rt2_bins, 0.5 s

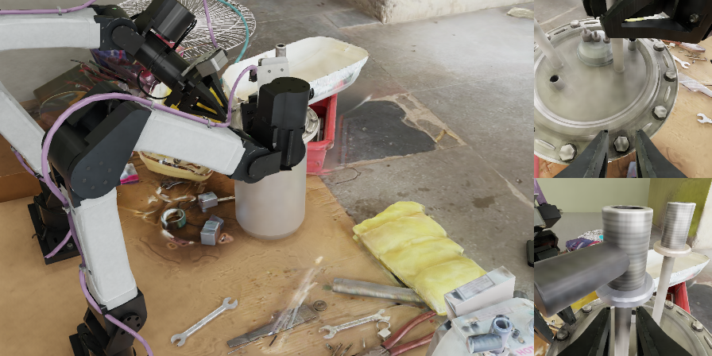R 358 29 298, 27 96 -5, 96 -26 4, 17. L 303 84 255, 55 -61 -56, -75 -66 -1, 19. Camera -86 -905 859, 35 74 -58, 90 -44 0

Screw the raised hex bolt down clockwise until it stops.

0 128 128 128 128 128 128 255 126 129 129 127 125 195 200
